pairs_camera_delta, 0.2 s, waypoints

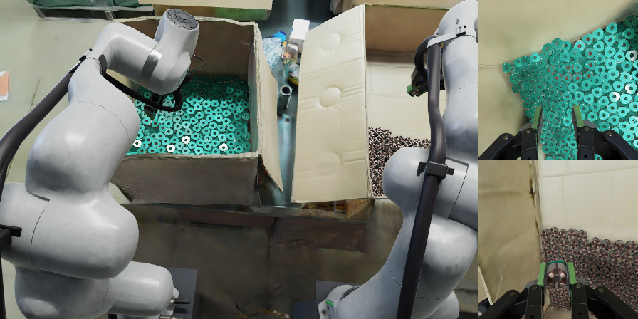R 518 -205 1044, -31 32 89, 94 23 25, 28. L -241 -144 1017, -36 44 82, 33 -77 55, 41. Camera 1163, 1 -38 -92

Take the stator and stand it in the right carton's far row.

R: position x=+31 y=+44 z=+73 rotation rx=-2.3 ry=+13.3 rz=-7.8 grip=-28 | L: position x=-48 y=+48 z=+52 rotation rx=+3.9 ry=-14.7 rz=+10.1 grip=-1
